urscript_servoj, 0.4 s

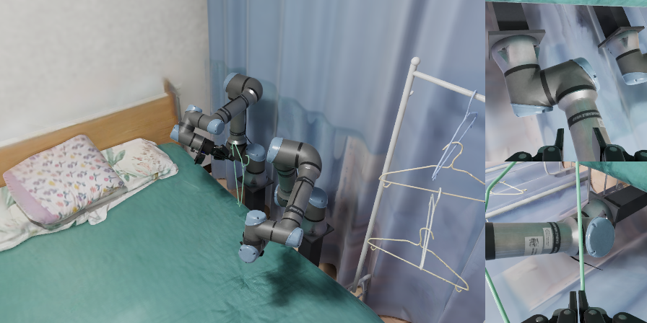R joints -72 -87 -96 -132 142 -28, 286 -77 394, -66 62 -43, -1 -57 -82, 5. L joints -58 -113 -82 -148 90 18, 343 307 294, -81 -51 -29, 42 -85 30, 30. Camera 1254 1326 1598, -48 -65 -58, -81 59 0
servoj([-1.2631, -1.5243, -1.6793, -2.3096, 2.4822, -0.4868]) # right
rq_move(241) # right
servoj([-1.0071, -1.9793, -1.4236, -2.5830, 1.5737, 0.3176]) # left
rq_move(168) # left

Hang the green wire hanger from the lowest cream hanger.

rq_move(255) # right
servoj([-1.2227, -1.9198, -1.3794, -2.5986, 1.2573, -0.0602]) # left
rq_move(169) # left
